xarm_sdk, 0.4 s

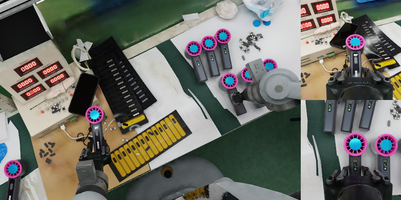R 294 -300 42, 18 0 -98, -1 -100 0, 34. L 321 197 99, 65 -15 -75, -23 -97 0, 34. Camera 173 73 1010, 22 -9 -97, -37 -93 0
right.set_servo_cartesian([293.7, -300.2, 41.9, -179.9, -10.3, -0.3])
right.set_gripper_position(281)
left.set_servo_cartesian([321.0, 197.4, 98.5, -179.6, -41.6, -13.8])
left.set_gripper_position(281)

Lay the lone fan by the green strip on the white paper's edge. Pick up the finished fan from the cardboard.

right.set_servo_cartesian([293.2, -299.7, 32.9, -179.9, -10.1, -0.4])
right.set_gripper_position(166)
left.set_servo_cartesian([350.1, 81.4, 93.9, -180.4, -41.9, -21.3])
left.set_gripper_position(172)
